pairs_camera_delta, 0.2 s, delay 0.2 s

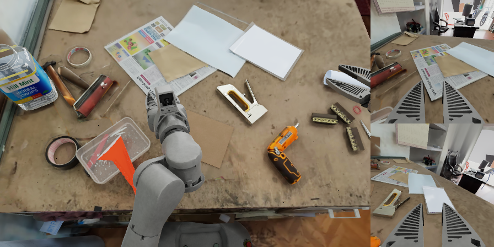R 438 -139 707, -54 -51 66, 73 -68 7, 46. L -81 -88 754, -24 -50 83, 96 -22 15, 45. Camera 762, 3 -40 -92

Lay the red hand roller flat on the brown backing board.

R: position x=+0 y=+0 z=+0 rotation rx=+0.0 ry=+0.1 rz=+0.0 grip=+1 | L: position x=-108 y=-22 z=+15 rotation rx=-2.0 ry=-5.6 rz=-16.9 grip=-1
